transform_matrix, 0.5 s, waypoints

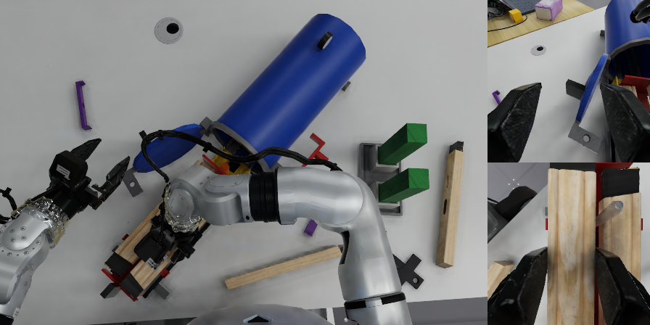R 153 137 113, -38 38 -84, 69 72 1, 36. L 293 204 200, 76 -50 -42, -55 -84 0, 49. Camera 123 12 839, 23 -1 -97, -4 -100 0
right matrix: -0.615 0.690 -0.382 0.153 0.577 0.724 0.378 0.137 0.537 0.012 -0.843 0.113; gripper: 0.036
left matrix: 0.350 -0.548 0.760 0.293 -0.229 -0.837 -0.498 0.204 0.908 0.000 -0.419 0.200; gripper: 0.049

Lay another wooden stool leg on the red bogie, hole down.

right matrix: -0.617 0.689 -0.380 0.153 0.575 0.725 0.381 0.138 0.538 0.017 -0.843 0.100; gripper: 0.020
left matrix: 0.349 -0.548 0.760 0.293 -0.229 -0.836 -0.498 0.204 0.909 0.000 -0.418 0.200; gripper: 0.051
